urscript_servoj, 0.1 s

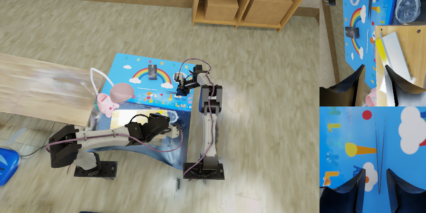R joints 0 153 120 -51 -53 -80, 510 -163 53, 7 79 -60, 99 -11 -4, 33. L joints -68 84 54 -11 -29 46, 233 -37 251, 68 -43 -59, -65 -1 -76, 30. Camera -145 -34 1086, 47 -1 -89, 2 -100 2
servoj([0.0033, 2.6731, 2.0976, -0.8887, -0.9171, -1.3892]) # right
rq_move(158) # right
servoj([-1.1947, 1.4748, 0.9362, -0.1974, -0.4994, 0.7973]) # left
rq_move(168) # left

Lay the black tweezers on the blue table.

servoj([0.0049, 2.5383, 2.0966, -0.9371, -0.9261, -1.3829]) # right
rq_move(154) # right
rq_move(167) # left
